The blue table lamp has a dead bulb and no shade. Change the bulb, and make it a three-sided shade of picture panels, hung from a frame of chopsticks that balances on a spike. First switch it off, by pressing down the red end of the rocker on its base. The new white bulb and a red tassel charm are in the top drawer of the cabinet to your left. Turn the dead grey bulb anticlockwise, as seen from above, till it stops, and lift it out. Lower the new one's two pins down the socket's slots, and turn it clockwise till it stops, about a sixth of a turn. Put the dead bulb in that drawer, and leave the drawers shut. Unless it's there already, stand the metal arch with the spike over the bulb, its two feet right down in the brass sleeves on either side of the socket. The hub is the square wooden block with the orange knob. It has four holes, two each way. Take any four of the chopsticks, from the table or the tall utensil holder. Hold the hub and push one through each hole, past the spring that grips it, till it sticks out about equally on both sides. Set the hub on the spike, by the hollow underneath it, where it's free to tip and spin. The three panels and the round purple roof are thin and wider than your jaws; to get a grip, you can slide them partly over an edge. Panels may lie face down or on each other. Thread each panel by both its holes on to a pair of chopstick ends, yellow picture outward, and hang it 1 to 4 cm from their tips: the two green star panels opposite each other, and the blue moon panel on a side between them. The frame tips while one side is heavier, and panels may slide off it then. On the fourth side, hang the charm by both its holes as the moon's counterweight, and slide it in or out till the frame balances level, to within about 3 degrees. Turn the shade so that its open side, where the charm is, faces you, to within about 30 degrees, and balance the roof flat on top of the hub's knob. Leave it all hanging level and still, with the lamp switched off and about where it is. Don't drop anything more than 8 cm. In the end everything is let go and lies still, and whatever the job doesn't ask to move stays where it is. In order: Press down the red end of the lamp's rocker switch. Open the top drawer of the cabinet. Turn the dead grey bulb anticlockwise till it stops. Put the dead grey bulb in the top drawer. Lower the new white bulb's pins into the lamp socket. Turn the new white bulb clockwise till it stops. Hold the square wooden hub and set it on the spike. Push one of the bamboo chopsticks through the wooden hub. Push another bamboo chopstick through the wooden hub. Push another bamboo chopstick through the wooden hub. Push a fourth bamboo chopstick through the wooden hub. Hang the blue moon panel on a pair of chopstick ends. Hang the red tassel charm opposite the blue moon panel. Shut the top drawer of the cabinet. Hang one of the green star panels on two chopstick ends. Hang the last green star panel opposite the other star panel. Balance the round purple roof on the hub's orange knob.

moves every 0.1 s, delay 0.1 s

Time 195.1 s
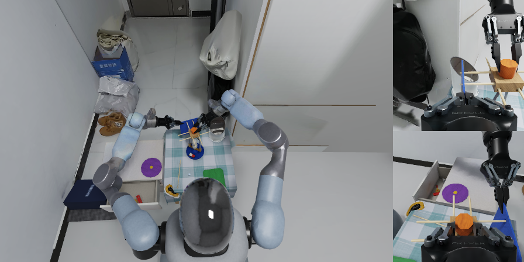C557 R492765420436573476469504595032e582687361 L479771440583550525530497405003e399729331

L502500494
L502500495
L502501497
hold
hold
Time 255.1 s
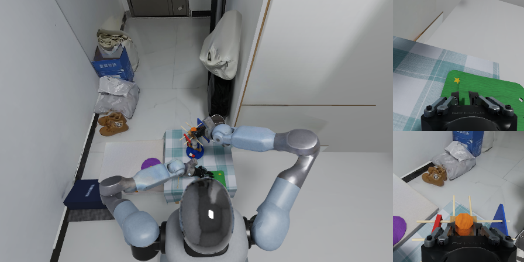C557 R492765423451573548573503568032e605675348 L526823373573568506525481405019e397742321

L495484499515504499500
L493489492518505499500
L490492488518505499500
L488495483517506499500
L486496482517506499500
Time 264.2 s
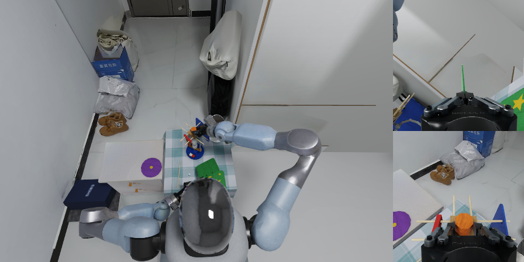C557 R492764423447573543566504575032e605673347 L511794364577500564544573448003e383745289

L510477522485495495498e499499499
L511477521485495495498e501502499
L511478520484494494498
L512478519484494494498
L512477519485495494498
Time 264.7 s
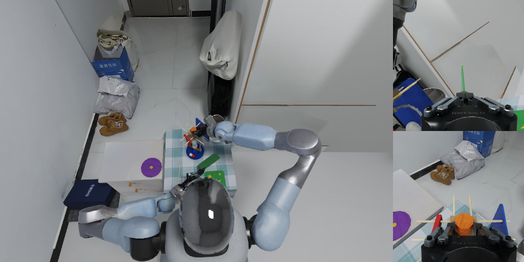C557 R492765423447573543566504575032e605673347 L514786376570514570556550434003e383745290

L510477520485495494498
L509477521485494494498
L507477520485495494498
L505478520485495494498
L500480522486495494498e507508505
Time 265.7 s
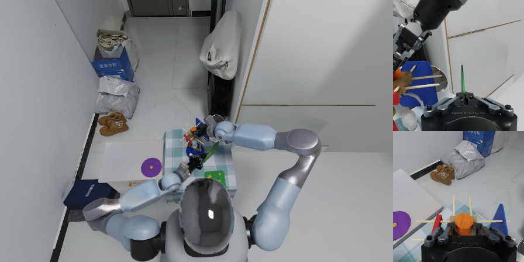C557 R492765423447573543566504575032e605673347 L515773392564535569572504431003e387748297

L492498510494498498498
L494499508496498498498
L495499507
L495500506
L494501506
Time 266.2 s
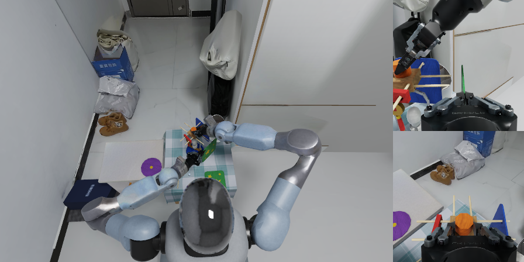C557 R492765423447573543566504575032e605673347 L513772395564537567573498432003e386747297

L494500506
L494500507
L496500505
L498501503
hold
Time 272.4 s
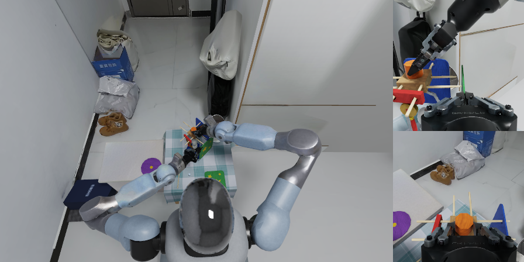C557 R492765423447573543566504575032e605673347 L509772399563538568574498433003e385745297

L495500504
L494499506
L494499506
L493499507
L492499508
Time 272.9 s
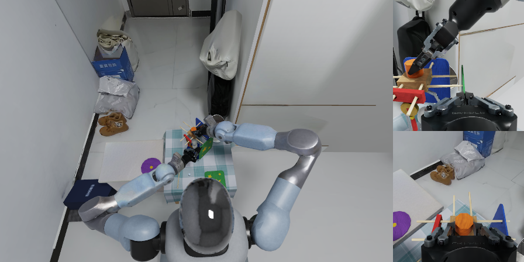C557 R492764423447573543566504575032e605673347 L508772400563538567573498432003e385744297

L492499508
L493499508
L494499506
L496499504
L497499504
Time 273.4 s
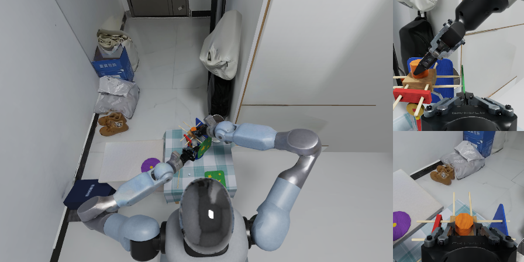C557 R492764423447573543566504575032e605673347 L506772401563538567573498432003e384743297

L497499504
L497499504
L497500503
L497500503
L497500503
L497500503
L497500503
L498500503
L498500502
L498499502
L498499502
L498500502
L499500501
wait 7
L501500499
L503500497500499499498
L504500497
L504500496
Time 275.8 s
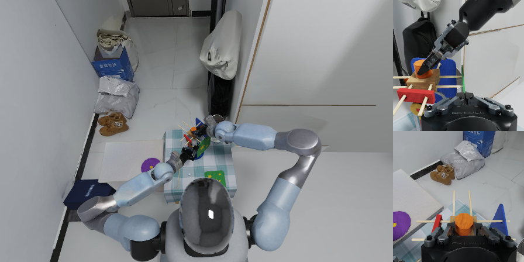C557 R492765423447573543566504575032e605673347 L505772402562537569575498434003e384744297

L504500497
L504500497
L504500497
L504500497
L504500497
L503500497
L502500497
L501500498
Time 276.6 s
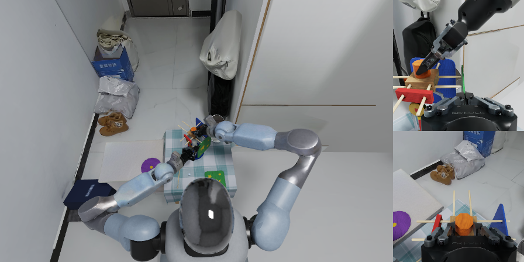C557 R492765423447573543566504575032e605673347 L506772402562537569575498434003e385744297

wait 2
L500499498499501500498
L498498498
L498497500
L499497501
hold
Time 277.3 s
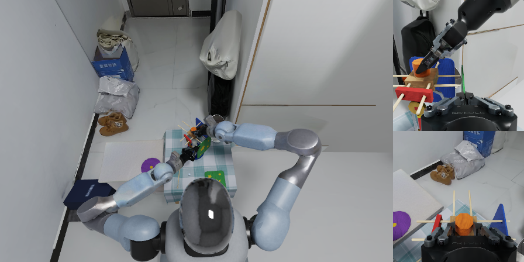C557 R492765423447573543566504575032e605673347 L505772401563538568574497433003e384743297

hold
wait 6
L499500501
L497499503499500501498
L496500504
L496499505
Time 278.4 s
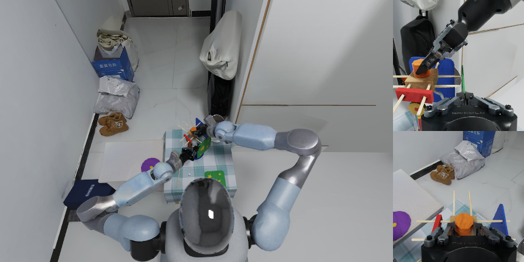C557 R492765423447573543566504575032e605673347 L505771402563539567574497433003e384743297

L495501504
L495501505
L496501504
L498501502
hold
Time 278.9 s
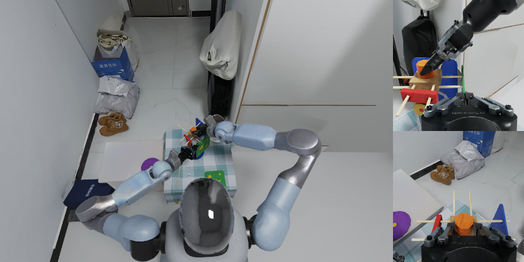C557 R492765423447573543566504575032e605673347 L504772403563539567574497433003e383742297

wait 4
L497500503
L496500504
L495500505
L495500505
L496500504
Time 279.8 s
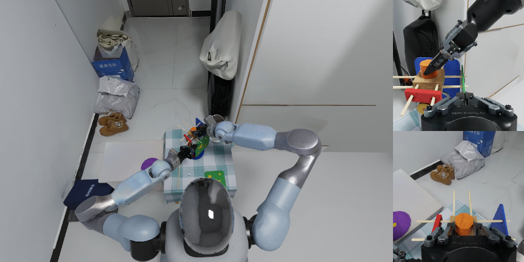C557 R492765423447573543566504575032e605673347 L502772404563539567574497433003e383742297

L496500504
L496500503
L497500503
L499500502
hold
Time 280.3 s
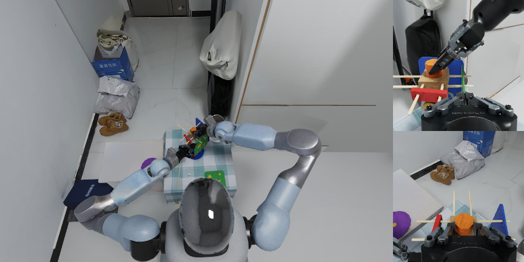C557 R492765423447573543566504575032e605673347 L500772406562539568574497433003e383741297

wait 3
L501499500501500500516
L501499499501500500516
L500501499500500500514
L500502499500500500505
L500502499
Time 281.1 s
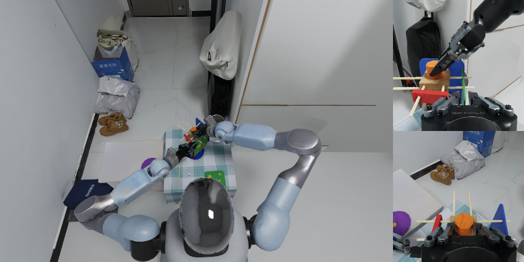C557 R492765423447573543566504575032e605673347 L500771406562538568574498433018e382741296

L500502498
L500503498
L500503498
L496500494
L492498490
L487494484
L485492480
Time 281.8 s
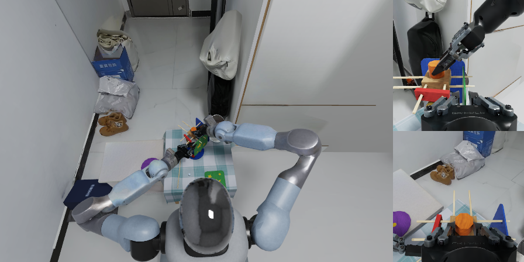C557 R492765423447573543566504575032e605673347 L497770403562538568575498433018e380737293

L483490477
L482490476
L484495474506502504500
L486500472513504508500
L493512469514505509500
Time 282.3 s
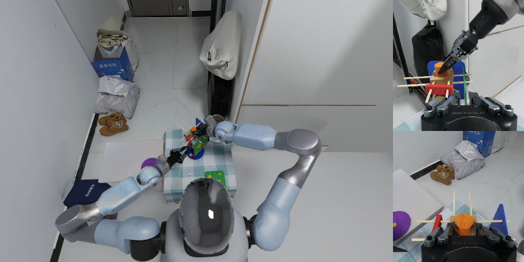C557 R492765423447573543566504575032e605673347 L489765393562534571573510432018e373727282

L497520470513505509500
L502529471513505509500
L503533473513505509500
L505537475512505509500
L506537477512505509500e505520491
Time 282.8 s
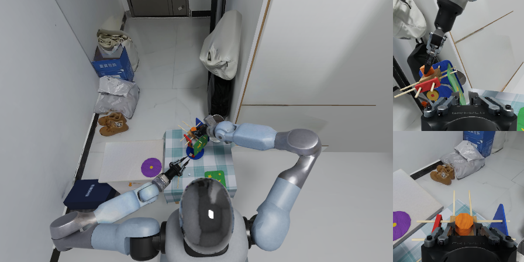C557 R492765423447573543566504575032e605673347 L489775381563525573562541433018e372726276

L505527484507503505500e505516492
L503527485506502505500
L506528484511504507500
L506528484507503505500
L504529485507503505500
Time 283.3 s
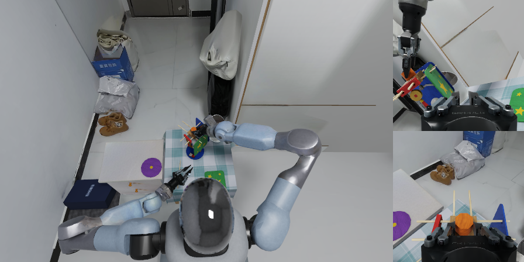C557 R492765423447573543566504575032e605673347 L493788373566520573552558437018e375733274

L507529482512504507500
L505528485508503506500
L505528484507503506500
L506528483511505507500
L505527484507504505500
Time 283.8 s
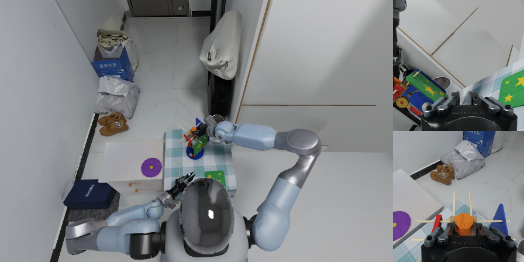C557 R492765423447573543566504575032e605673347 L497798366570513570539576447018e378741273

L503527485508503506500e509516492
L506528482512504507500e511520491
L503525485508502505500
L503525486508502506500
L507527482512504508500
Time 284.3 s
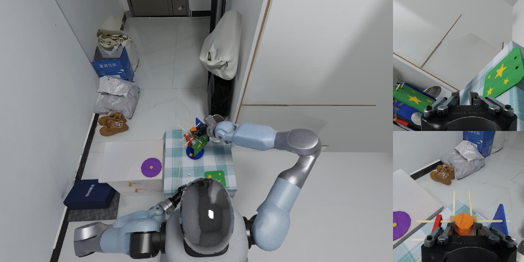C557 R492765423447573543566504575032e605673347 L500809359573509568527587460018e383749272

L506524484508503505500
L505525485508502506500
L508527482513503508500
L507522484508502506500
L506521486507501505500
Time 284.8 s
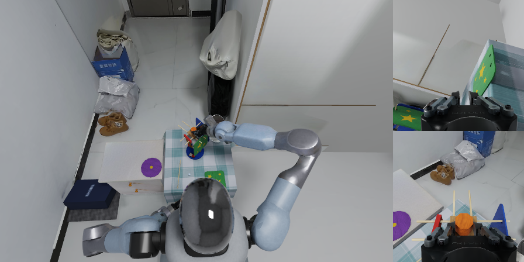C557 R492765423447573543566504575032e605673347 L504820352575505565515596475018e388756272

L509518486510502506500
L511521484509502506500
L505513491504501503500e508509494
L505510492503500503500e507507493
L505509493505500504500
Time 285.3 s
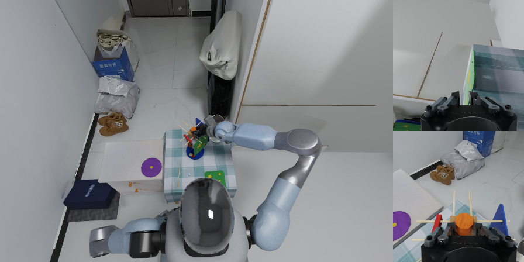C557 R492765423447573543566504575032e605673347 L508826347577503564506599488018e393761271

L507508492505500503500
L506507493503500502500
L505506493502501502500
L504505494502501502500
L503505495503500502500
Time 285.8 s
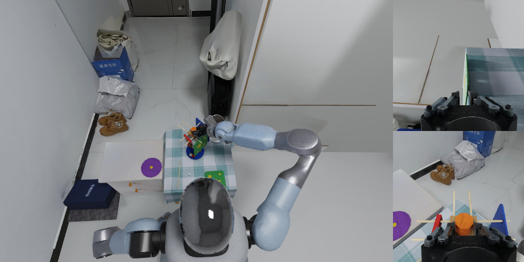C557 R492765423447573543566504575032e605673347 L511829345577503564501600494018e395764270

L504505495
L504505494502500501500
L503504495
L502502497
L501501497
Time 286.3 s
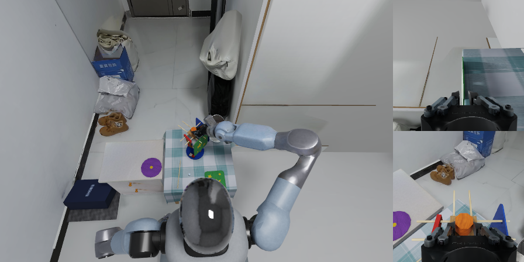C557 R492765423447573543566504575032e605673347 L512831344577502564499600498018e397765270

L500500497
L500500497
L500500497
L500500498
L500500498
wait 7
L503500502
L506500504
L508500506500501501500
L508500507
L510499509
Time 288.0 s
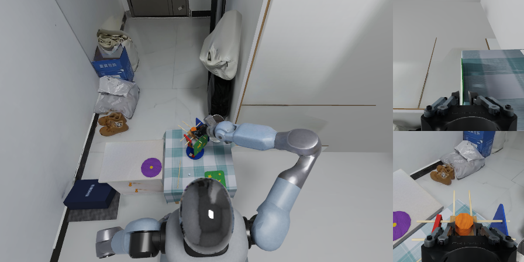C557 R492765423447573543566504575032e605673347 L514831345577503563498600497018e398766271

L512499509
L510499509
L505501506
L504501505
L505501506
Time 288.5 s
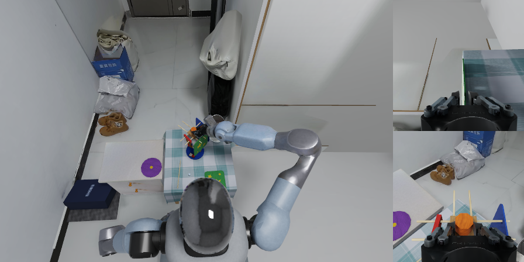C557 R492765423447573543566504575032e605673347 L518830347577503563499600497018e400767273

L506500506
L505500506
L504501506
L505501507
L503501505
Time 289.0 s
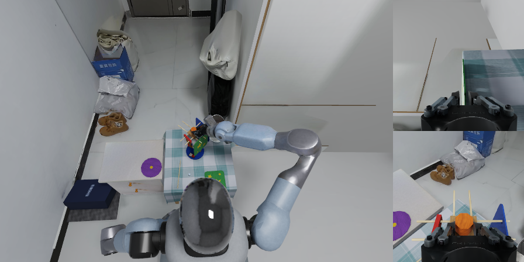C557 R492765423447573543566504575032e605673347 L521830349578503563499600497018e401768273

L501500504
L500501503
L500501503
L500501503
L500500502
L500500502
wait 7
L500500501500500500482
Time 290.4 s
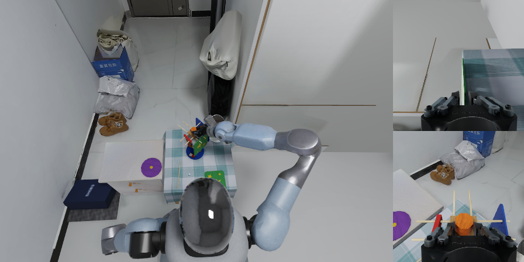C557 R492765423447573543566504575032e605673347 L521830350577503563499600497018e401769274

L500500500500500500482
L500500500500500500490
hold
hold
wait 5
R500500499500494500490 L500494499
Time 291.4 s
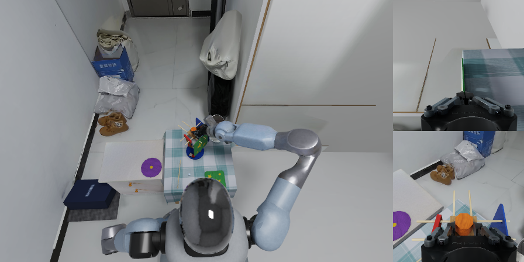C557 R492765423447573543566504575032e605673347 L521830350577503563499600497003e401768274

R500500499500489500490 L500488498
R505500503501489499490 L500476496
R505499504501489499490 L500467495
R504499503500489500490 L489472500498500492498
R504500504500489500490 L478482505496499484498
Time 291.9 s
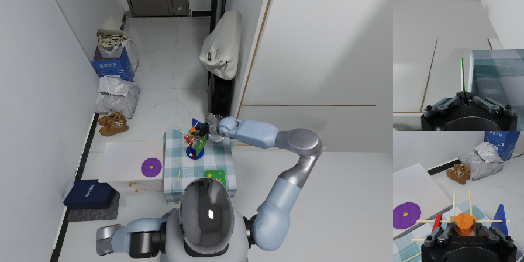C557 R491764421439573531548504588032e605673347 L520819349578500563504600496003e397765273

R503500504501489500490 L468494512493497484498
R502501503500489500490 L465496514491496486498
R502501503500494500490 L477496510494498492498
R502500504 L479495510493497494498
L475490515489496491498e491491490
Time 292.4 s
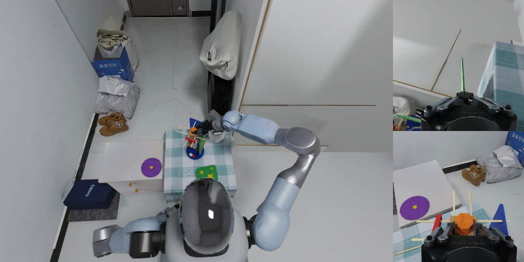C557 R492764422435572522535503593032e604673348 L506816355573491568526595485003e394762271

L480490511492497493498e492492491
L481488512492496494498
L478486515489495492498
L481487513492497494498
L483486514492497495498
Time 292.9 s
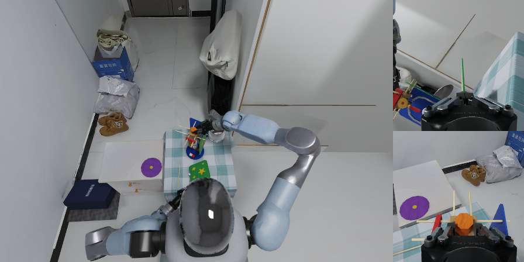C557 R492764422435572522535503593032e604673348 L495811362567494574540587472003e389756268

L479484518489495494498
L481484516491496495498
L483484515491497495498
L480484519489496494498
L483483518491496495498e490485496
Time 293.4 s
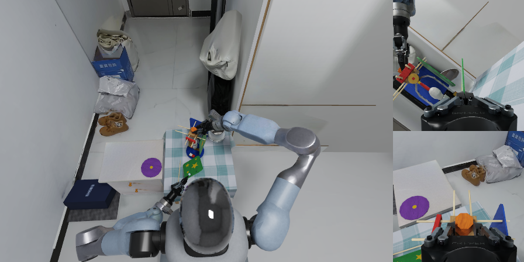C557 R492764422435572522535503593032e604673348 L484806371560503580551576459003e383749268

L484482520492496495498e491486496
L481483522489495494498
L482484520491495496498
L485482521492495496498
L484483524490495495498
